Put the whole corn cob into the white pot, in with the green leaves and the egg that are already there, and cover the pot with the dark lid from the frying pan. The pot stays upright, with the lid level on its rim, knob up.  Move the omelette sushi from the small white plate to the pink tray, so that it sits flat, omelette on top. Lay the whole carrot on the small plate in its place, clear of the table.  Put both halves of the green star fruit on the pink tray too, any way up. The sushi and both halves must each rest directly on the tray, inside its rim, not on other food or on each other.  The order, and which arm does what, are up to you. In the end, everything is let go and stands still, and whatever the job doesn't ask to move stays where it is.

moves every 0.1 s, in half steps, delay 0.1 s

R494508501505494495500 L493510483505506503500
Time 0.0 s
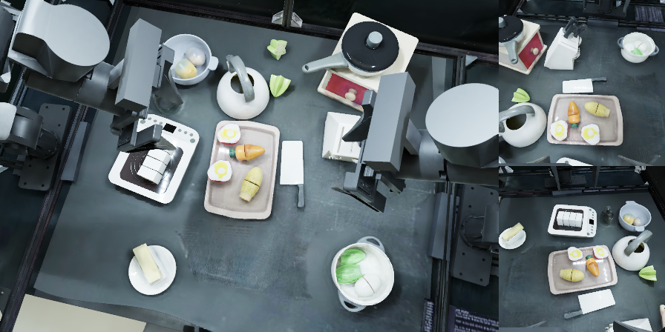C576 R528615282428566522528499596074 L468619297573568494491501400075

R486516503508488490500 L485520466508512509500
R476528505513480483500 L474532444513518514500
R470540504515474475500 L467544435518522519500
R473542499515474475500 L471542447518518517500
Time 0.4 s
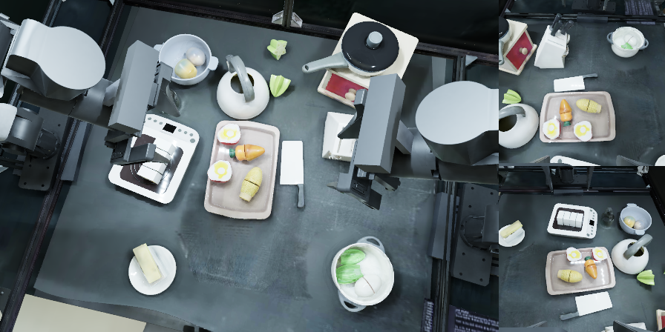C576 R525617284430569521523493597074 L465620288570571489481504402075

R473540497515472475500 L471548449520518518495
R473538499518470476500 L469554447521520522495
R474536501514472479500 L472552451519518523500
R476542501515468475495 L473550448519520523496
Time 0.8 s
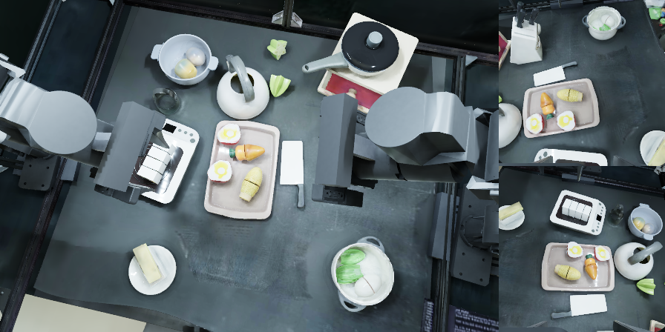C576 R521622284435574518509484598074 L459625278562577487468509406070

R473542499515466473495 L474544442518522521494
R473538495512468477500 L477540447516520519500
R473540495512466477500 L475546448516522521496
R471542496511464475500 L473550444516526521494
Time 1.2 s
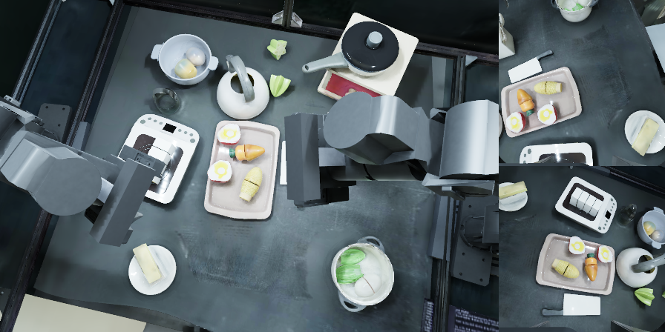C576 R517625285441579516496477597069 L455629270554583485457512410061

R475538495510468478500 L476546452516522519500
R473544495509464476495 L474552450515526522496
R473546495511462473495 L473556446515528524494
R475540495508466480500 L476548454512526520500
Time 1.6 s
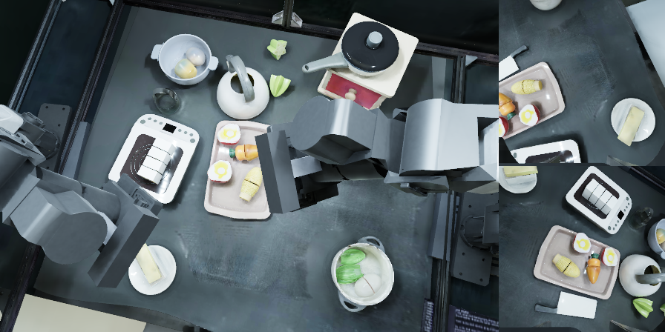C576 R512630286448585512477473593062 L451635260544588484444513418052

R474546493508464478496 L474556450513528524500
R472548493507460474494 L471562447511532526500
R474542493506466478500 L476556454511528522500
R474548493504462479500 L471566457511530524500
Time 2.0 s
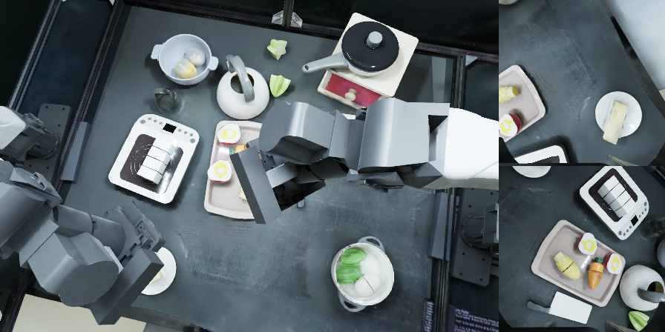C576 R508634287454589508462472588057 L449641253535592483434511426053

R476550493505458476500 L473570455509534527500
R478542492502466481500 L476558462509528523500
R478550492502462479500 L478564470509528523500
R476554491501458475500 L480566473507530523500
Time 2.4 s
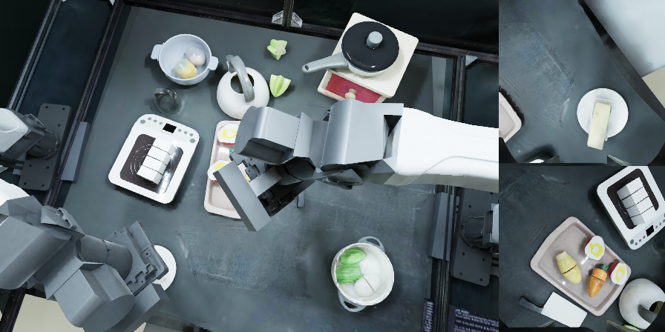C576 R505639287463593503444475579058 L446649247522596483423507437053

R470562492503452473500 L484554481506524519500
R472568491501448473500 L485542489505516515500
R482556489500460480500 L488524492504510509500
R484550489499462484500 L491520494504508507500
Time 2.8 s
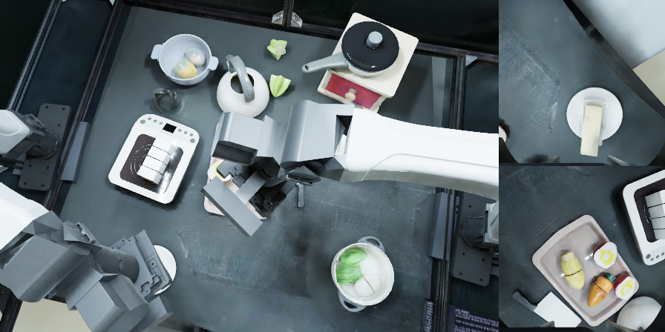C576 R500646288474596498427481565058 L445653245516597482418503443053

R487544488497466484500 L491520496504506507500
R487546488497468484500 L489522498504506507500
R491546487497472484500 L490520500504504507500
R495546487497476484500 L492512500
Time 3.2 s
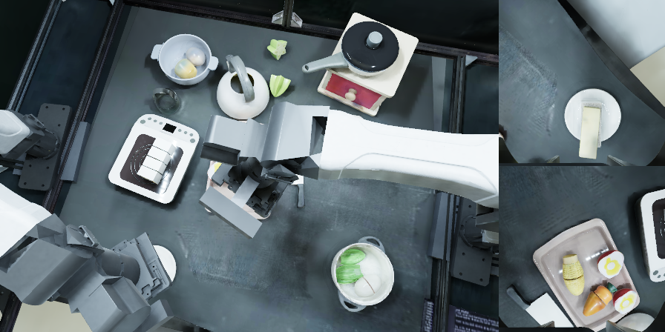C576 R498650288479598495418485555058 L445655244513598482417502445053

R495542487495476487500 L494508501
R497542486495478487500 L496504503
R499542486495478487500 L498502502
R500542488495480487500 L498502502
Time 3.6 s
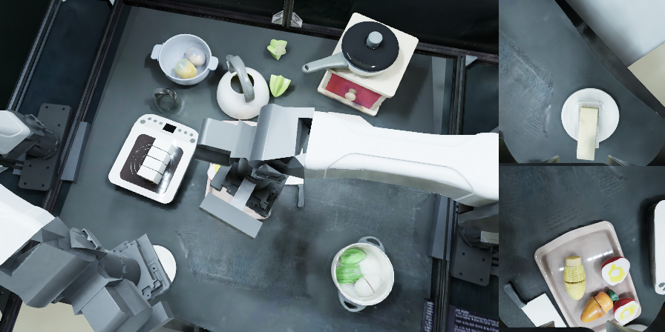C576 R498652288482598493413488548058 L444656244512598483416501445053

R502536487496484489500
R502532487496490491500
R504528487496494491500
R504526487496496491500
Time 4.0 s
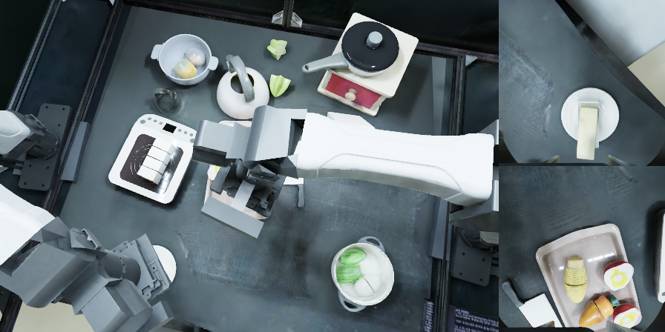C576 R497653288484598492410489543058 L444656244512598483416501446053

R505528487496496491500
R505528487496496491500
R506526489496496493500
R504516491497496495500
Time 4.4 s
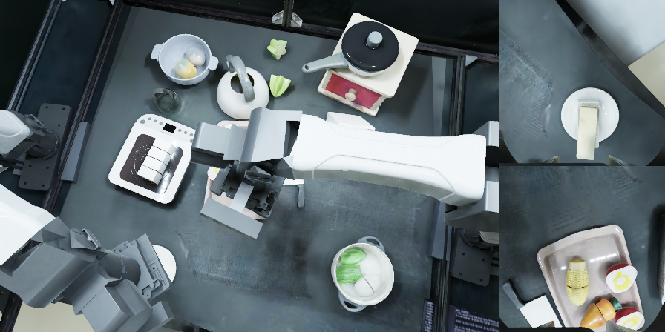C576 R497656287488599490410493542058 L444656244512598483416501446053

R503506495
R502502500
R500502500
hold
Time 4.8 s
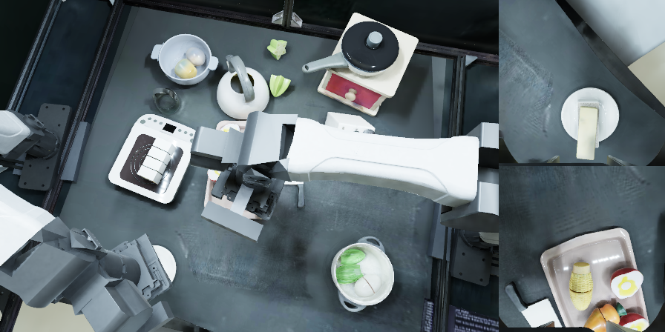C576 R498657286489599489409494541058 L444656244512598483416501446053

hold
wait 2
R496518499 L499518496502502498500
R489536496 L496536489502504498500
R488564492502498500500 L497562484502506500500
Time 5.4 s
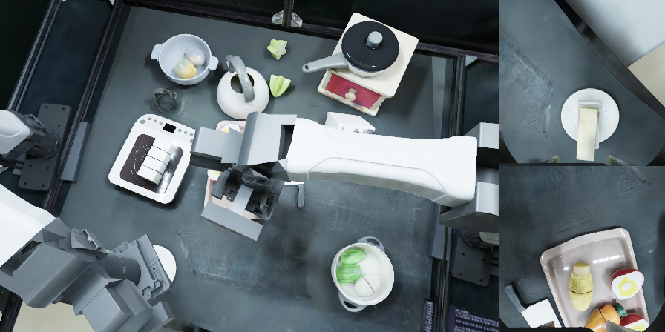C576 R497657286488599489409493541058 L444656243513598482416501446053

R497588486501498494500 L494582489504504501500
R509590486500500490500 L497576496507502503500
R515580491500502490500 L496562501507502503500
R514558497500502492500 L500542500
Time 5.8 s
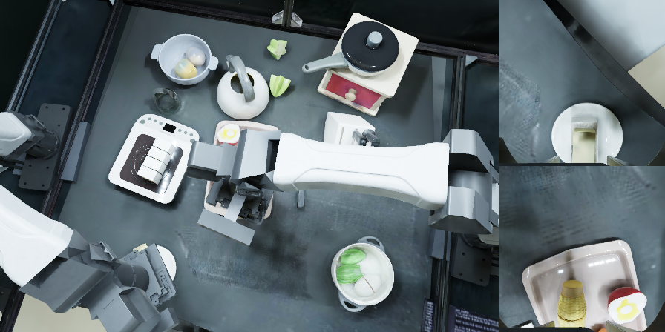C576 R493669284487599489408492539058 L445669240511598483415501448053

R514544499501504494500 L500532500
R514532499501504494500 L496522503
R516526499501504494500 L497516505
R516520499501504494500 L497510505
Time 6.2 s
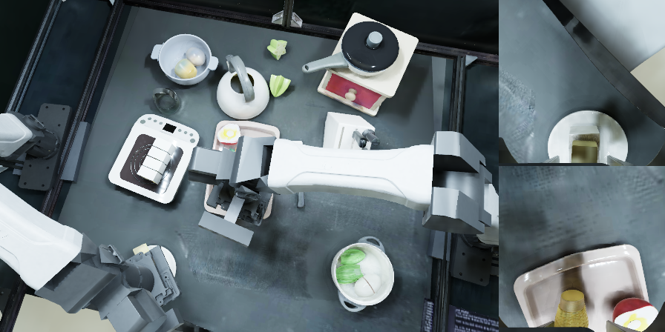C576 R493672284487599489408492539058 L445672240511598483415501448053

R516518499501504494500 L497508505
R516518499501504494500 L497508505
R516518499501504494500 L497508505
R514516499501502496495 L497506505502500500495
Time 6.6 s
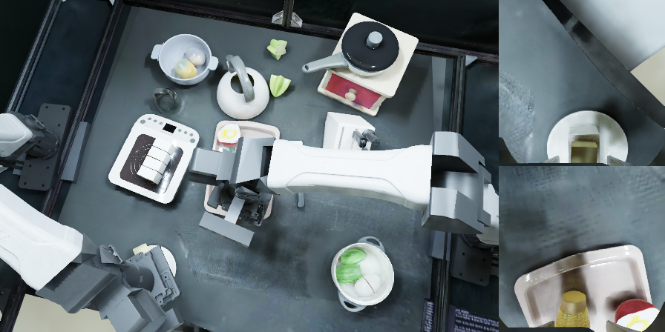C576 R494674284488599489408493539058 L445672240511598483415501448053

R508508500502502498495 L499504504502500498495
R504502501502502498490 L502502502500500498490
R500496502500502500490 L500500502500500500490
R498496502500500502490 L502498500500500500490
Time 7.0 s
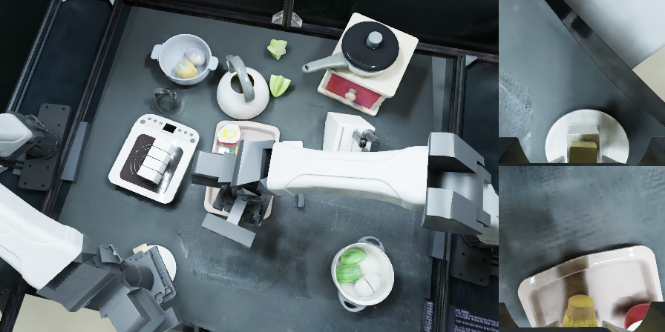C576 R495675284490599489409495540043 L444673240511598483414501448038

R498496502500500502490 L502498500500500500490
R498498502500500500490 L502498500500500498490
R498496502500500500490 L502498500500500500490
R498496502500500502495 L502498500500500500490
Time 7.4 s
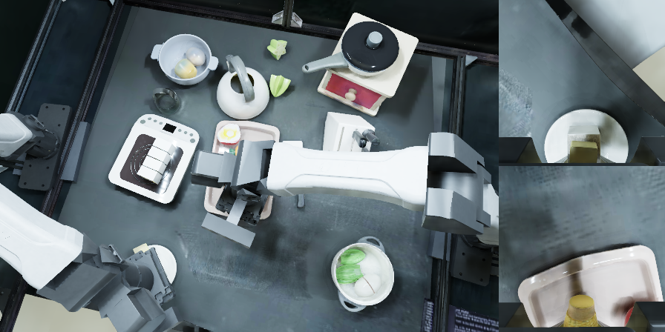C576 R495675284490599489409495540033 L444673240512598484414501448031

R498496502500500502495 L502498500500500500495
R498498502500500500495 L502498498500500500495
R496474503500500500505 L502498500500500500495
R495448503 L502498498500500500505
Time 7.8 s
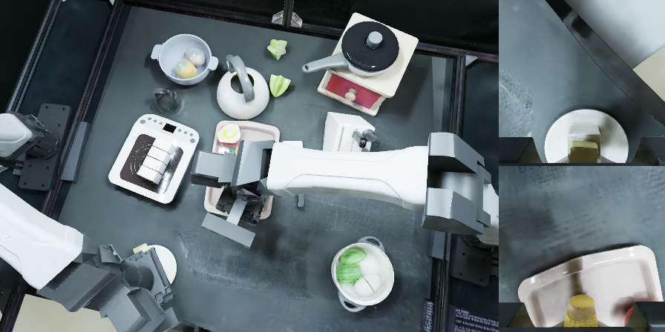C576 R496675283491599489409496540033 L444673240512598484414501448031

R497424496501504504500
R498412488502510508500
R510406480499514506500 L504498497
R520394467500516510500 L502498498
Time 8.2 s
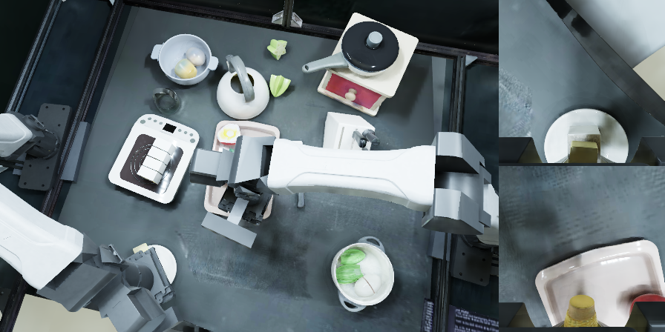C576 R500670282498599488410504543033 L444673241511598484414501448031

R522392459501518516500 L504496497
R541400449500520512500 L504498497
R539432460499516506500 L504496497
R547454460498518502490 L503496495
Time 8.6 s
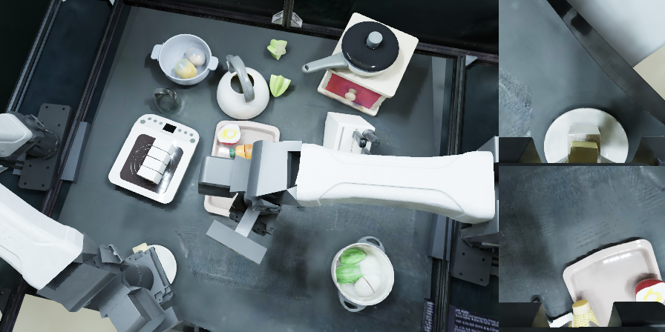C576 R504656275491599489413498550030 L444673241511598484414501448031

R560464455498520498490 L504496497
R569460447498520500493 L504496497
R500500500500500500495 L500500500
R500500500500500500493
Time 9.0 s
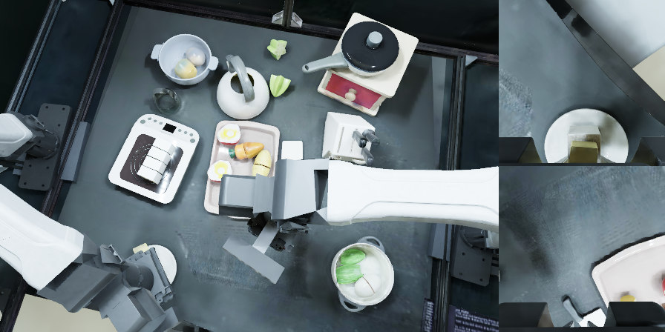C576 R513654269495599488417502555000 L444673240511598484414501448031

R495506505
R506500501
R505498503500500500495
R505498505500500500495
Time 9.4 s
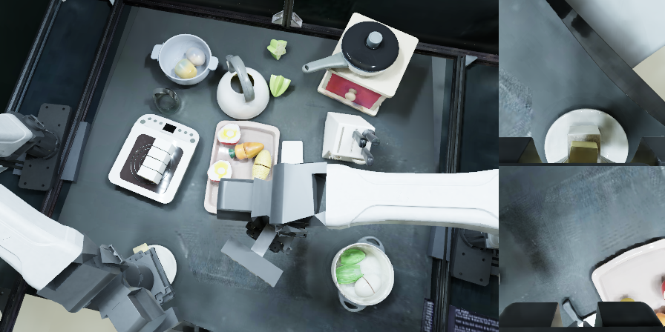C576 R512655269495599488416502555000 L444673240511598484414501448031

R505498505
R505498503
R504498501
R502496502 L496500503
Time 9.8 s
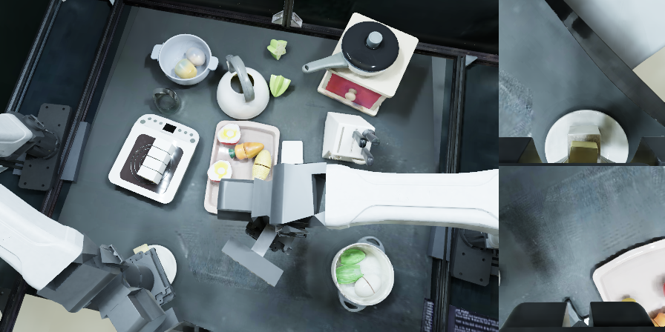C576 R512656269496599488416503555000 L444673240512598483414501448031

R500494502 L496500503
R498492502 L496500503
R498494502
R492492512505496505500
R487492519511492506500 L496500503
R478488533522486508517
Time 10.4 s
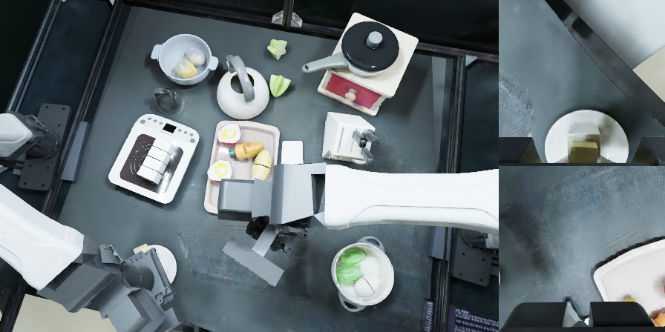C576 R512656270495599490416502554000 L444673240512598484414501448031

R472486544531480510517
R465484552535476511539
R466484554537476511522
R480486541530480506513
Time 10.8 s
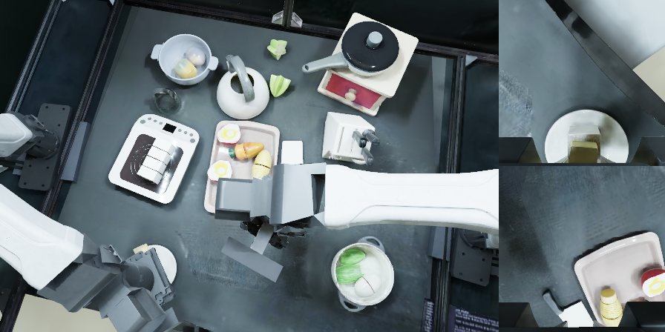C576 R507655277489599504412489545046 L444673240512598483414501448031

R485492536527482505508
R486496531525484503512
R484496530524486505505
R487494525519486504500
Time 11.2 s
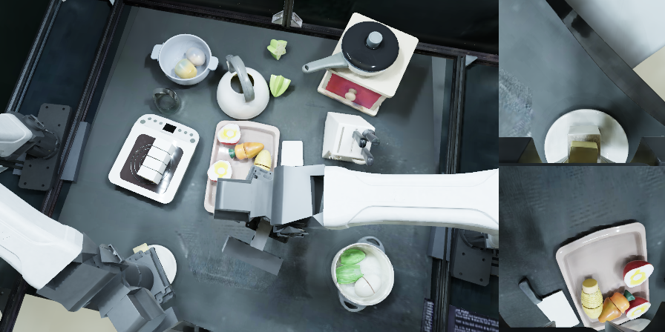C576 R504655282485598515409481537053 L444673240512598484414501448031

R491498518517488503500
R493498516517488503500
R493500514517490503500
R494502509515490503500
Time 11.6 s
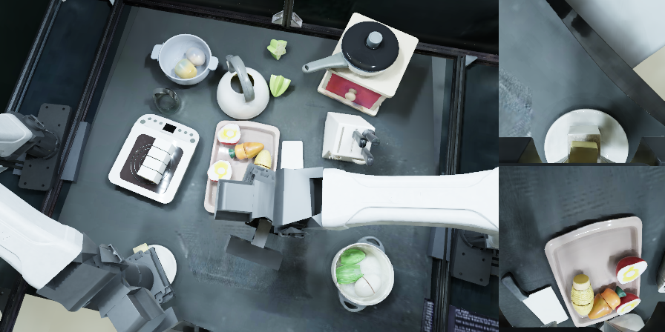C576 R503657285483596521408477531053 L444673240512598484414501448031

R493500505513492504500
R496496501509492502500
R495490497506494501500
R495488493502494502500
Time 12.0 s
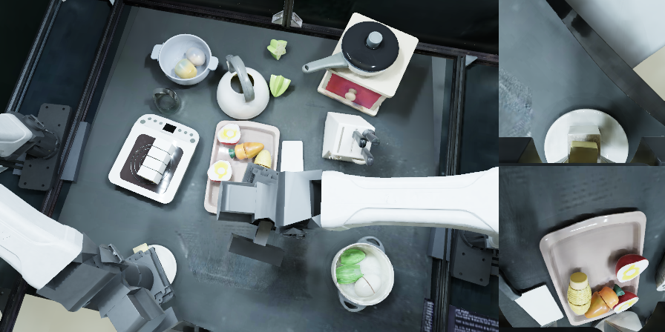C576 R502659288482595526407475528053 L444673240512598484414501448031

R494488491
R494488491
R494488491
R496490491
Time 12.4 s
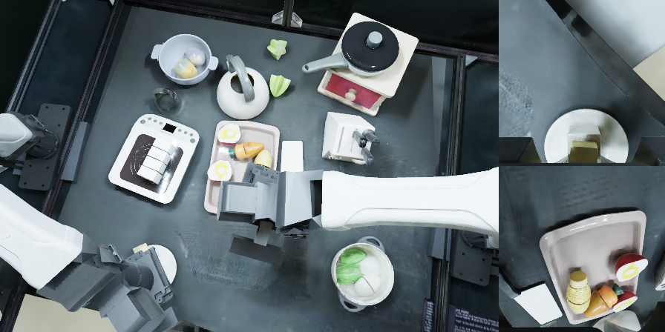C576 R502658287482595526407475527053 L444673240512598484414501448031

R496494493
R497498496
hold
hold
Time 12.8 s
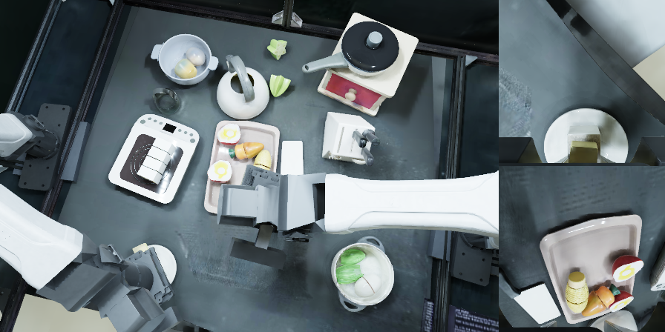C576 R502657286481595526407474525053 L444673241511598484414501448031

hold
R496508513495500495500
R493516524488498490500
R486524533480498482500
R479538539473498475500
R488554533468498464500
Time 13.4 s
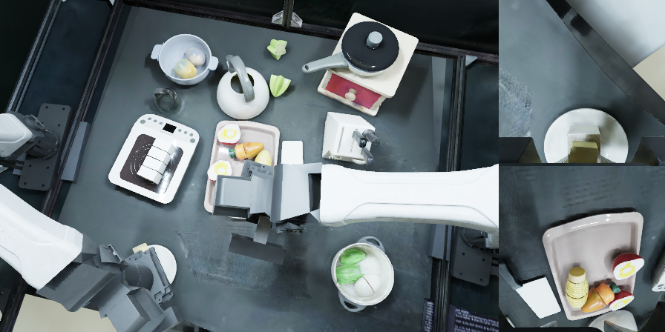C576 R502656290489597521405484525053 L444673241511598484414501448031

R492560520465498460500
R489566506470498471500
R488574502476500482500
R496576501482500489500
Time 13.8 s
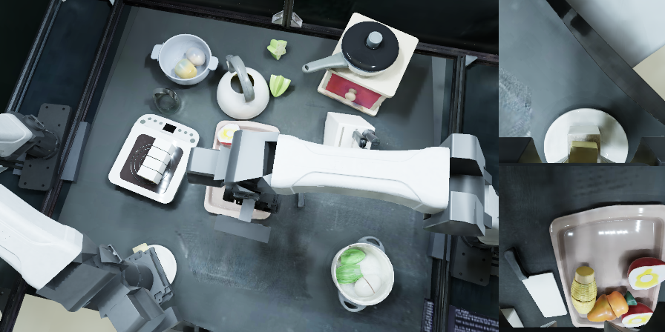C576 R501662293507599509403505525053 L444673241511598484414501448031

R502576502488502492500
R505570503491502494500
R513570504492504491500
R519562502492504489500
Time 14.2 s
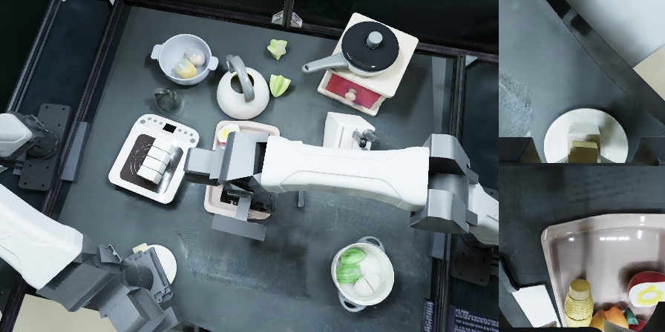C576 R500667292507600506403505524053 L444673241511598484414501448031

R517554505492504489500
R517546505492504489500
R515544505494504491500
R513544505494504491500
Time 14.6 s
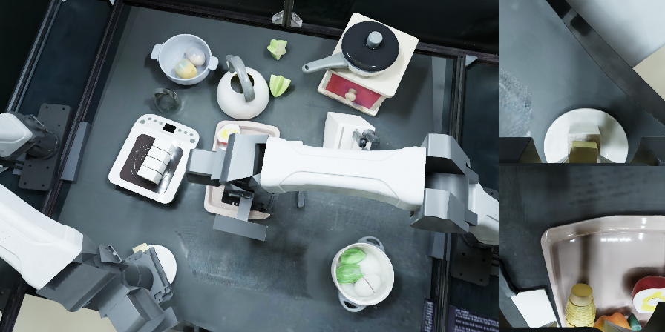C576 R500668292507600506403506524053 L444673241511598484414501448031

R515544503494504491500
R513538504494504491495
R509524502495502495495
R502510500498500498490
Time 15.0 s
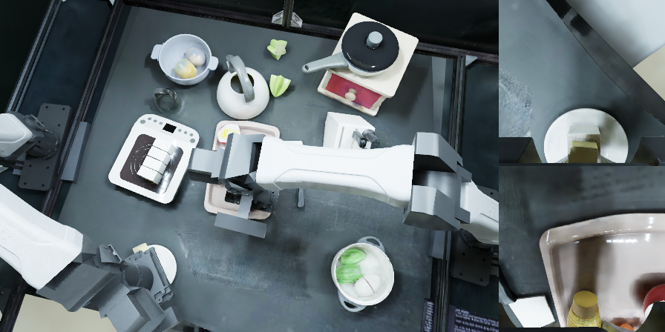C576 R502674293512599503404510525046 L444673241511598484414501448031

R500498498500500500490
R498496498500500500490
R498496498500500500490
R498496498500500502495
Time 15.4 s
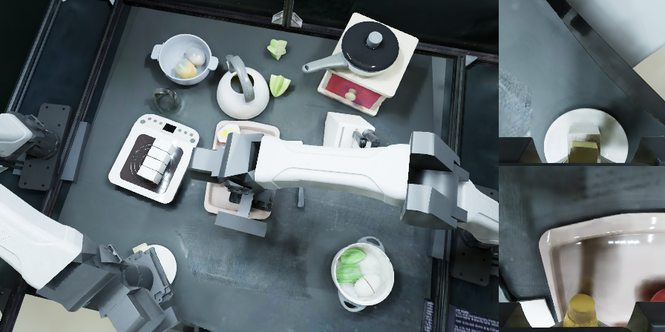C576 R502674293512599503404511525035 L444673241511598484414501448031

R496498501500500502490
R498496500500500502495
R498496498500500502495
R498498500500500502495
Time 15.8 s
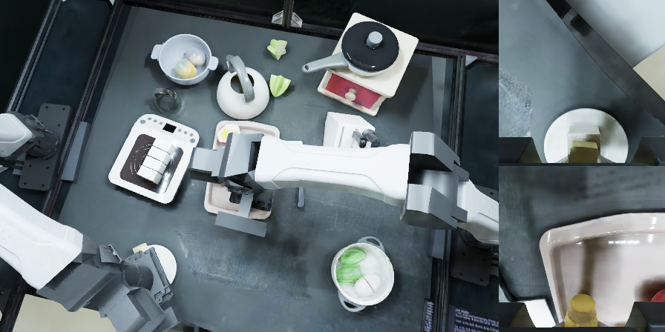C576 R503674293512599503404511525032 L444673241511598484414501448031

R498498500500500500505
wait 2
R496476501
R494456501
R493430495504506509500
R493420487505512517500
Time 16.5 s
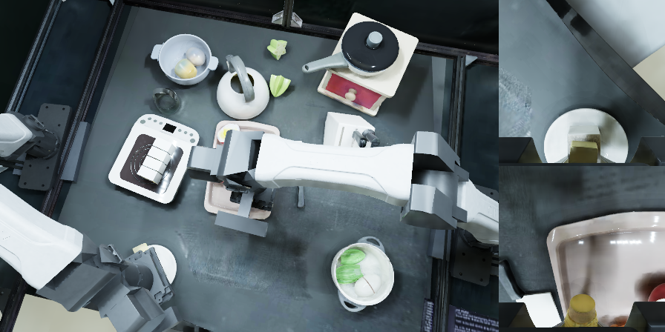C576 R502670293512599502404511525032 L444673241511598484414501448031

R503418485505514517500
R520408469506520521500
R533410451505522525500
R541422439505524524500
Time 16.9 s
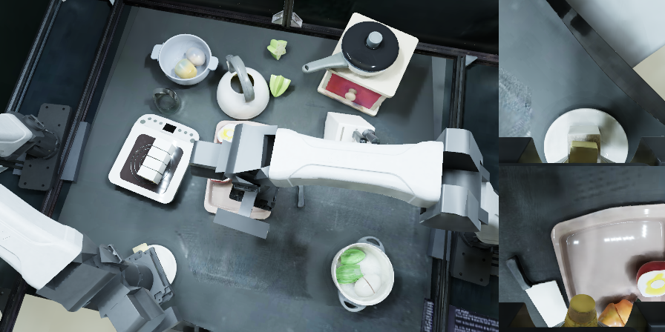C576 R504662291506600504405504532032 L444673241511598484414501448031

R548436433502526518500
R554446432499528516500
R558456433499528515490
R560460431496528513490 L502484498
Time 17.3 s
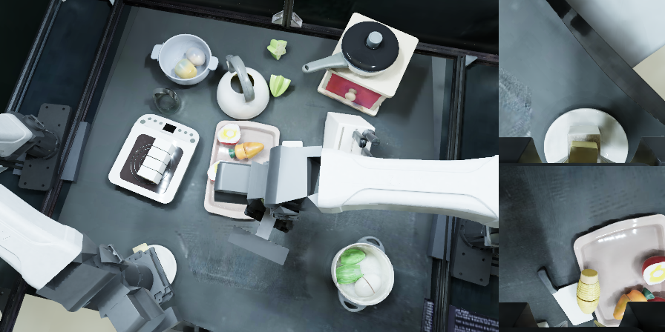C576 R513654280496600505410495542015 L444673241511598484414501448031

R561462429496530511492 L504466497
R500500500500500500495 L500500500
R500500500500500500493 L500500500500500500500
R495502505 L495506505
